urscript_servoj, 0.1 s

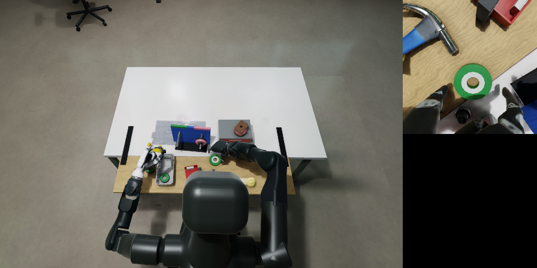R joints -93 -24 126 29 30 -8 -4, 517 -26 47, -9 5 -100, 62 78 -2, 79, tips 8 76 177, 7 171 186, -5 90 119, -23 94 124, -42 95 121. L joints -14 37 -4 -7 -35 -8 -6, 437 244 247, 20 -96 20, 91 26 33, 29, tips -14 109 165, -14 164 173, 1 110 113, 22 112 112, 38 116 113. Camera -89 12 1257, 53 4 -85, 4 -100 -1
servoj([-1.6279, -0.4147, 2.2000, 0.5049, 0.5303, -0.1365, -0.0701]) # right
rq_move(33) # right
set_thumb([0.008, 0.076, 0.177]) # right
set_index([0.007, 0.171, 0.186]) # right
set_middle([-0.005, 0.090, 0.119]) # right
set_ring([-0.023, 0.094, 0.124]) # right
set_little([-0.042, 0.095, 0.121]) # right
servoj([-0.2402, 0.6373, -0.0612, -0.1221, -0.6071, -0.1378, -0.0974]) # left
rq_move(174) # left
set_thumb([-0.014, 0.109, 0.165]) # left
set_index([-0.014, 0.164, 0.173]) # left
set_middle([0.001, 0.110, 0.113]) # left
set_ring([0.022, 0.112, 0.112]) # left
set_little([0.038, 0.116, 0.113]) # left

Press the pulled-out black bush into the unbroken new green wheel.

servoj([-1.6075, -0.4058, 2.1804, 0.5543, 0.5033, -0.1557, -0.0364]) # right
rq_move(17) # right
set_index([0.007, 0.170, 0.186]) # right
rq_move(255) # left
